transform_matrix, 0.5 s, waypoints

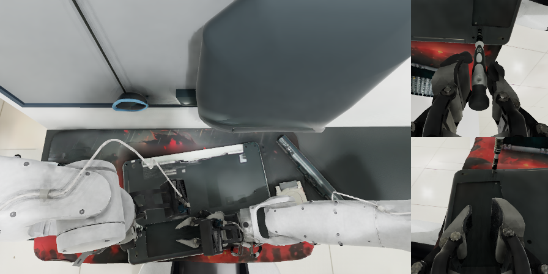R 186 76 52, -13 98 -16, 99 13 1, 21. L 202 161 157, -7 1 -100, -96 -26 7, 16. Camera 187 9 760, 33 1 -94, 0 -100 -1
right matrix: -0.028 0.992 -0.126 0.186 0.161 0.129 0.978 0.076 0.986 0.007 -0.164 0.052; gripper: 0.021
left matrix: 0.255 -0.964 -0.072 0.202 -0.967 -0.256 0.011 0.161 -0.029 0.067 -0.997 0.157; gripper: 0.016

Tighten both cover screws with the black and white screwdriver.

right matrix: -0.029 0.992 -0.127 0.187 0.170 0.130 0.977 0.075 0.985 0.007 -0.172 0.046
left matrix: 0.255 -0.964 -0.073 0.201 -0.966 -0.257 0.013 0.161 -0.031 0.068 -0.997 0.148; gripper: 0.000
